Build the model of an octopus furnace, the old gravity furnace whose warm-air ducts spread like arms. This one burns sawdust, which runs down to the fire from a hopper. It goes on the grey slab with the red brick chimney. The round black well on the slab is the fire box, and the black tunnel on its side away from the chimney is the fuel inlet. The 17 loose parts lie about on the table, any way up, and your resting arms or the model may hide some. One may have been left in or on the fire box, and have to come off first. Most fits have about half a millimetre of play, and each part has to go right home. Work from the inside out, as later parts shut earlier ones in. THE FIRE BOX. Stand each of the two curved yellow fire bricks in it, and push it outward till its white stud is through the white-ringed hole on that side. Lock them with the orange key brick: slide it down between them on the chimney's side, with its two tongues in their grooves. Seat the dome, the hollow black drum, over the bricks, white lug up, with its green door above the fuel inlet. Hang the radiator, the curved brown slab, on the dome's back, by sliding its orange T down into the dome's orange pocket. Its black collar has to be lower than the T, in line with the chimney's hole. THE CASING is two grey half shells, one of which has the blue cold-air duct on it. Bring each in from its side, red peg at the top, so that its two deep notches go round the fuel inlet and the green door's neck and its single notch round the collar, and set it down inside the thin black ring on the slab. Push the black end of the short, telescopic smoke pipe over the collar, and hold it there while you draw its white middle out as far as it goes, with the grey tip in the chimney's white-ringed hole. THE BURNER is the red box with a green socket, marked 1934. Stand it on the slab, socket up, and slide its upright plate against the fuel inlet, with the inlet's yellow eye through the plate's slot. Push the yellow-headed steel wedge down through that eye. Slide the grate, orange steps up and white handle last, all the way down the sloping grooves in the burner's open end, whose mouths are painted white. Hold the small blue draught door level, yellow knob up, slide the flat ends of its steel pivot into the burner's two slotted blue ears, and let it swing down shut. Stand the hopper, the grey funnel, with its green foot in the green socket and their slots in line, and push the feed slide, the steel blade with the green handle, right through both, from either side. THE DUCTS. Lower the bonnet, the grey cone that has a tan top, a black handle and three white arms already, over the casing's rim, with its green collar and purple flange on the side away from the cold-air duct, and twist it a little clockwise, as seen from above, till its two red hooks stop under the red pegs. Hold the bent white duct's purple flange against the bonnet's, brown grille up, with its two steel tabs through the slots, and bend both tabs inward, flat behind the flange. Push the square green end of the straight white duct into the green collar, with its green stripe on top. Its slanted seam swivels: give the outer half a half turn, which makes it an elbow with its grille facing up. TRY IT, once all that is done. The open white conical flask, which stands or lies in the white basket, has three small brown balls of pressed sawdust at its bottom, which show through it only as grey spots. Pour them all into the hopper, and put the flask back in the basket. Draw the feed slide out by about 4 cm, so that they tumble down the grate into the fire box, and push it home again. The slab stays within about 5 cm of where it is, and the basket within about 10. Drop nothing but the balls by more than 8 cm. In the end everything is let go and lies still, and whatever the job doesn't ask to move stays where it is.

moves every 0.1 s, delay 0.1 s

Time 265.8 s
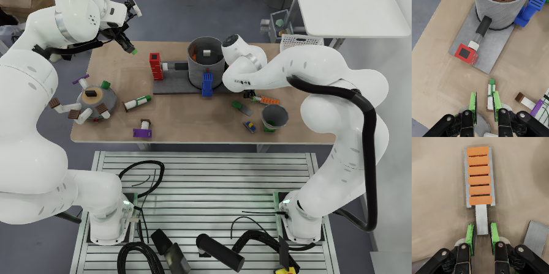C564 R558748423542590490479499402019e585628340 L432677428529593522555503416022e401615294

R500499500500500500485
R500499500500500500485
R500493500500500500485
R500488500
R500478500498495502490
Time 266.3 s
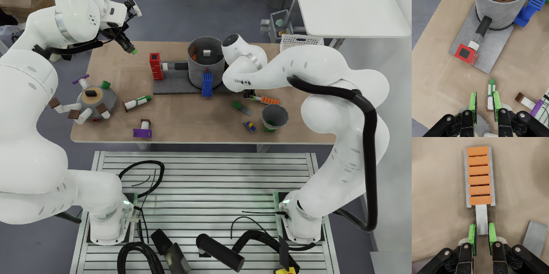C564 R558747423542590491480499402016e585627339 L432677428529593522555503416022e401615294

R500473499495490503490
R500469499493484505490
R499469499491480507490
R499469499491478508490
